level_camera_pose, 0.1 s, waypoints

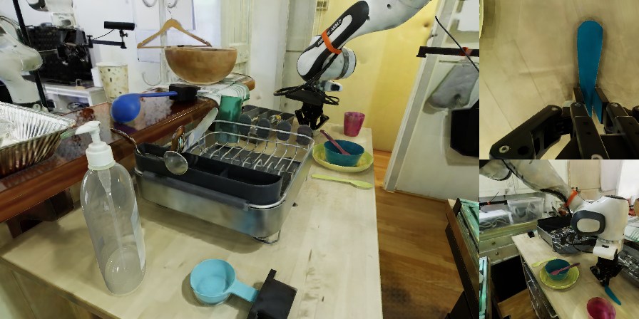R 272 365 955, -1 100 0, -71 -1 70, 14. Camera 378, 1 45 89, 100 -2 0
R568591489499600500429499570014

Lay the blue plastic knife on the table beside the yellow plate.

R568591488499600500428499569000
